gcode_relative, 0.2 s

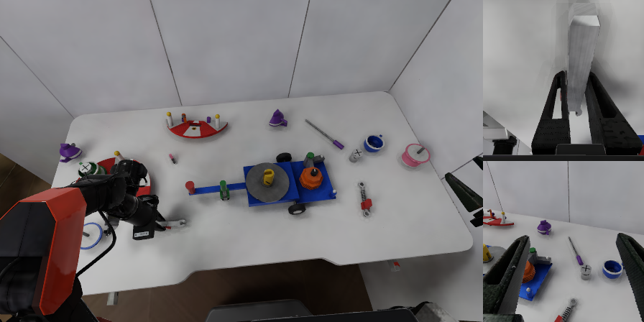R 250 -367 292, 93 35 1, 35 -93 0, 70. L 287 260 22, -2 -26 -97, 100 -3 -1, 14. Camera 73 61 688, 51 -5 -86, -9 -100 0

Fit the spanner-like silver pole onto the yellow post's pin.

T1 G91 G1 X0.0 Y0.0 Z0.0 A0.0 B0.0 C0.0 S70.1
T2 G91 G1 X-0.6 Y0.8 Z17.7 A0.0 B0.0 C0.0 S0.0
